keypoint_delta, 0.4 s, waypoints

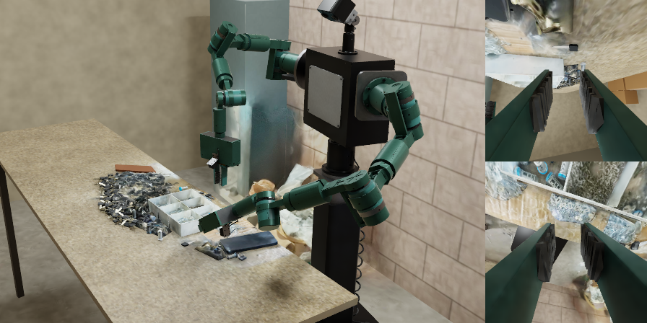R -78 738 1823, 0 100 0, -76 0 65, 24. L -112 768 1529, -59 58 57, -71 -2 -71, 25. Camera 862, 0 34 94, 100 0 0

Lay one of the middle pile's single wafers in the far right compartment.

R486597493496500504506500497 L500500500496500497503500503
